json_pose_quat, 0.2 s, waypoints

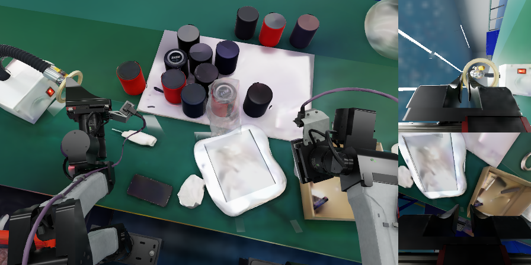R 268 -204 163, 36 19 -91, 46 -89 0, 29. L 349 395 255, 92 33 21, 11 32 -94, 11. Camera 51 19 797, 39 7 -92, 19 -98 0
{"right": {"position": [0.268, -0.204, 0.163], "rotation": [0.051, -0.951, -0.229, -0.203], "gripper": 0.029}, "left": {"position": [0.349, 0.395, 0.255], "rotation": [0.691, -0.461, 0.425, -0.360], "gripper": 0.011}}

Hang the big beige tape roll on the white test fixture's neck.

{"right": {"position": [0.268, -0.204, 0.164]}, "left": {"position": [0.365, 0.408, 0.259], "rotation": [0.673, -0.476, 0.438, -0.359], "gripper": 0.000}}
